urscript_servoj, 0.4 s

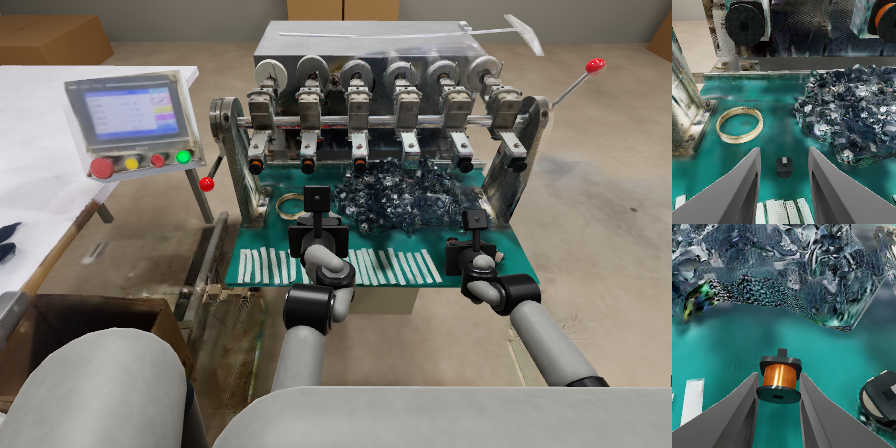R joints 13 25 -7 -109 21 26 8, 569 -217 31, 87 5 -50, 5 -100 0, 25. L joints 32 3 -22 -136 -15 29 9, 526 88 170, 98 0 -21, 0 -100 0, 30. Torso joints 619. Base. Camera 63 58 619, 70 0 -71, 0 -100 0
servoj([0.2215, 0.4422, -0.1234, -1.8969, 0.3716, 0.4489, 0.1418]) # right
rq_move(185) # right
servoj([0.5639, 0.0444, -0.3755, -2.3688, -0.2674, 0.5075, 0.1593]) # left
rq_move(169) # left
set_torso([0.619])
set_base([0.000, 0.000, 0.0000])

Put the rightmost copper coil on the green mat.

servoj([0.2613, 0.3269, -0.0865, -1.8818, 0.2673, 0.4531, 0.1304]) # right
rq_move(199) # right
rq_move(171) # left
set_base([0.000, 0.000, 0.0002])
